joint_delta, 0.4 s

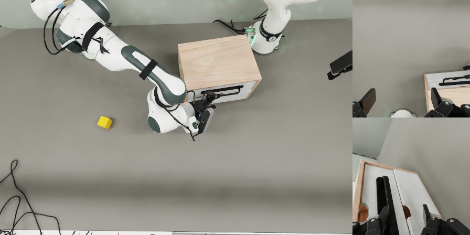R joints 33 61 20 -63 54 122 -39, 436 189 137, -47 75 -47, 50 -21 -84, 57. L joints -1 0 -4 -86 1 82 -9, 524 478 486, -8 2 -100, 5 -100 -3, 88. Camera 797 34 930, -34 -4 -94, 0 100 -4

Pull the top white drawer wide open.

R497501480481516560534501
